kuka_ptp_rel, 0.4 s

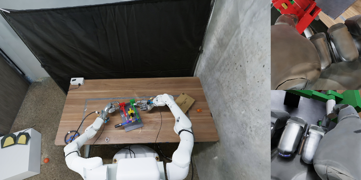R joints 5 -30 -65 -52 109 -60 -13, 628 -14 107, 9 99 -7, 10 6 99, 12, tips -37 -153 228, -37 -174 230, -13 -144 130, 6 -146 130, 25 -150 123. L joints 18 54 78 -75 -44 -30 11, 618 142 113, 21 -94 -25, 94 27 -20, 16, tips -34 149 233, -34 173 233, -12 143 138, 9 144 134, 28 149 125. Camera -86 2 1391, 56 -1 -83, -4 -100 -2

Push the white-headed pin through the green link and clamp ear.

R: PTP_REL {A1 0.11, A2 -0.40, A3 -0.37, A4 -0.43, A5 0.84, A6 0.38, A7 -0.87}
R: GRIP(31.0)
L: GRIP(38.7)
